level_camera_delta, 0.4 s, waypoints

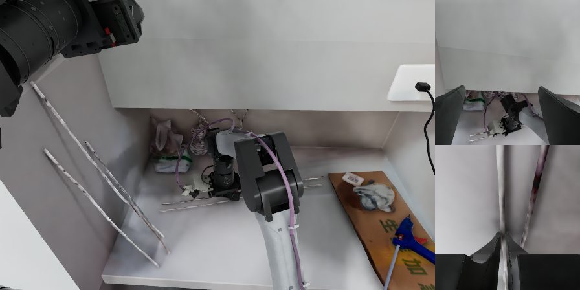R 53 707 572, 1 100 1, -22 0 97, 6. L -149 118 404, 14 -6 99, 97 -21 -15, 87. Camera 720, 0 65 76, 100 0 0

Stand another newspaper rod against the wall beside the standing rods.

R499487496499500501494 L500500500500500500500
